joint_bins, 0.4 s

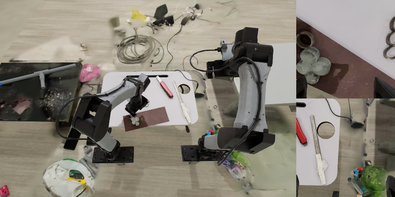R joints -12 77 98 -84 -6 -12, 278 -270 311, 47 0 -88, 2 -100 1, 98. L joints -30 90 57 -57 0 -77, 225 100 65, 0 -1 -100, 74 -67 0, 73. Camera -158 33 848, 50 1 -86, -2 -100 -2

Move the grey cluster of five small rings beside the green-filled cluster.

128 128 128 128 128 128 255 130 161 164 125 128 131 189
